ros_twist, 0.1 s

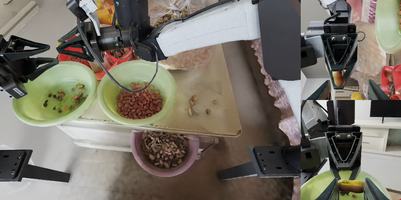R 244 186 197, -20 98 -2, 98 20 -2, 28. L 225 227 182, 23 -97 0, -2 0 -100, 40. Camera -68 -20 437, 53 -2 -85, -2 -100 1

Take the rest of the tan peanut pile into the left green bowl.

right_twist: {linear: {x: 0.000, y: 0.000, z: 0.000}, angular: {x: 0.00, y: 0.01, z: -0.04}}
right_gripper: {position: 0.027}
left_twist: {linear: {x: 0.007, y: -0.030, z: -0.007}, angular: {x: 0.00, y: 0.00, z: 0.00}}
left_gripper: {position: 0.041}
